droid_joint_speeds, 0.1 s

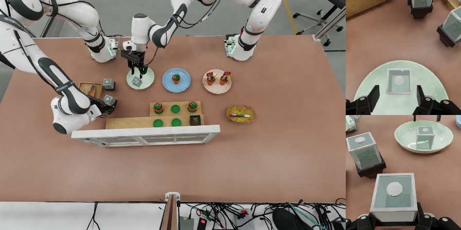R joints -23 41 30 -108 4 104 -150, 426 -403 47, -66 29 -69, 40 92 0, 61. L joints 55 -76 -114 -83 -57 138 -28, 234 -234 83, 44 -24 -87, -49 -87 0, 64. Camera 823 26 935, -33 -2 -94, 0 100 -2

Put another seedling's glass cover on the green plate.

[-0.08, -0.22, 0.11, -0.16, 0.26, 0.12, 0.20, 0.48, 0.00, 0.00, 0.00, 0.00, 0.00, 0.00, 0.00, 0.28]
